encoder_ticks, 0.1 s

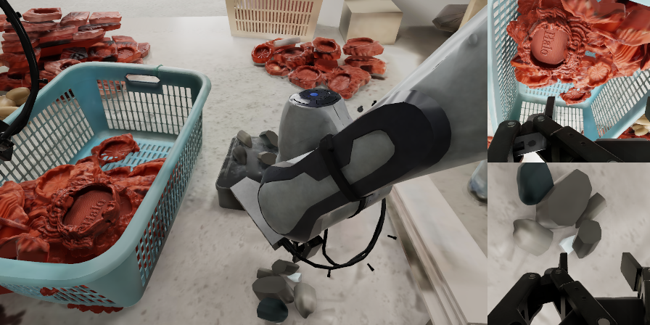R joints 44 3 -14 -147 3 149 90, 388 -76 94, -2 2 -100, 90 44 -1, 57. L joints 3 -63 8 -160 5 125 4, 344 366 390, 47 1 -88, -2 100 0, 88. Camera -4 36 672, 75 -4 -66, -5 -100 0
2554,2078,1886,379,2085,3745,3076,57,2079,1327,2134,224,2103,3472,2096,88

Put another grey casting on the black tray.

2560,2082,1884,375,2057,3756,3150,57,2079,1327,2134,224,2103,3472,2096,88
